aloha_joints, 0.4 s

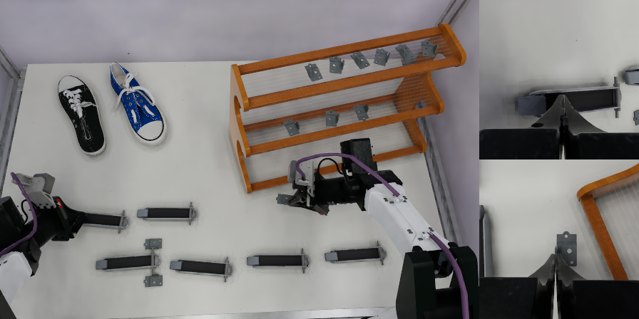R joints 4 94 58 -35 -53 -68, 313 -167 86, 12 81 -57, 99 -16 -1, 2. L joints 23 84 30 6 40 5, 313 326 34, 72 -39 -57, -14 -89 43, 0. Camera 7 2 1003, 41 -5 -91, -4 -100 4
[0.409, 1.475, 0.523, 0.102, 0.696, 0.093, 0.00, 0.064, 1.641, 1.004, -0.616, -0.932, -1.180, 0.03]

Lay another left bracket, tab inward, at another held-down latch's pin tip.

[0.404, 1.486, 0.519, 0.077, 0.674, 0.093, 0.00, 0.281, 1.655, 1.063, -0.455, -0.810, -0.877, 0.00]
